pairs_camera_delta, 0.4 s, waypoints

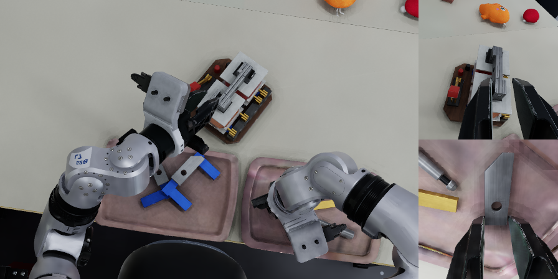R 115 106 902, 0 25 97, -93 37 -9, 21. L -2 -58 815, 60 -55 58, 80 44 -41, 19. Camera 916, 0 -25 -97

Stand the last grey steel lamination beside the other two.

R: position x=+1 y=-3 z=-10 rotation rx=+0.0 ry=-0.1 rz=+0.0 grip=-21 | L: position x=+0 y=+0 z=+0 rotation rx=+0.0 ry=+0.0 rz=-0.1 grip=+1
